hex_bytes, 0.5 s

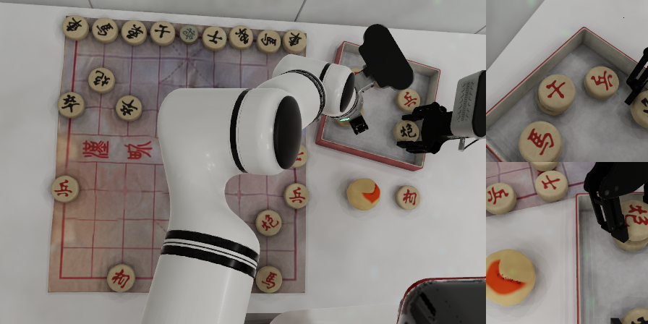R 406 833 209, -41 91 10, 25 1 97, 45. L 294 818 239, 39 91 17, 43 -1 -90, 45. Camera 870, 11 98 17, 99 -11 0

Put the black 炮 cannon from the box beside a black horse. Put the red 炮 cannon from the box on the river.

88C8026E180080080062187E8056FD80180180161B
